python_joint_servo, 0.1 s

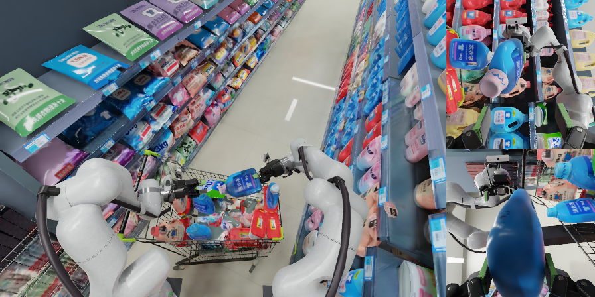R joints -24 61 20 -78 43 78 -48, 553 -137 1112, -47 88 -12, 5 -11 -99, 68. L joints 48 35 -35 -138 -83 108 76, 477 112 1139, 27 -96 0, 0 0 100, 87. Camera -77 6 2151, 63 3 -78, 7 -100 2
right.servo_j([-0.423, 1.068, 0.348, -1.365, 0.745, 1.361, -0.831])
right.gripper.move(0.068)
left.servo_j([0.843, 0.607, -0.614, -2.405, -1.441, 1.884, 1.333])
left.gripper.move(0.087)

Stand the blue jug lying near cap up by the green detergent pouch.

right.servo_j([-0.488, 1.028, 0.386, -1.462, 0.835, 1.343, -0.832])
right.gripper.move(0.026)
